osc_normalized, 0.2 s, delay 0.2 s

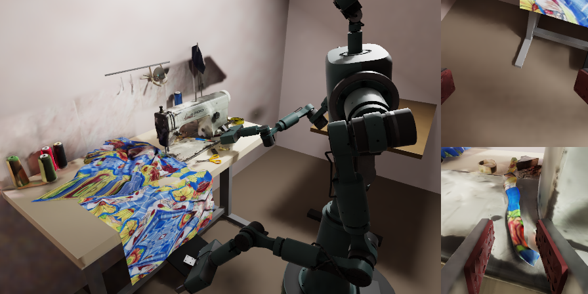R 690 -325 30, 94 -9 -34, -9 -100 1, 28. L 553 418 -120, 66 1 -75, 0 -100 -2, 86. Base. Camera 254 1011 690, 26 -85 -45, -96 -29 0

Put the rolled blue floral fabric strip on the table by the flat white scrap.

[0.043, 0.000, -0.031, 0.004, -0.001, 0.002, 0.39, 0.000, 0.000, 0.000, 0.000, 0.000, 0.000, -1.00, 0.000, 0.000, 0.000]
